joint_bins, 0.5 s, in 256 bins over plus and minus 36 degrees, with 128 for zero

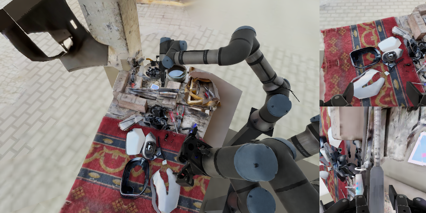R joints -89 -141 -64 -86 131 -26, 707 -218 104, -28 65 -71, 21 -67 -71, 39. L joints -45 -52 -110 -85 70 40, 373 333 483, 49 1 -87, 2 -100 0, 88. Camera 361 503 1122, 24 -46 -85, -89 -45 0

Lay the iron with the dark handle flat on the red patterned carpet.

130 128 123 134 129 130 115 128 128 128 128 128 128 255
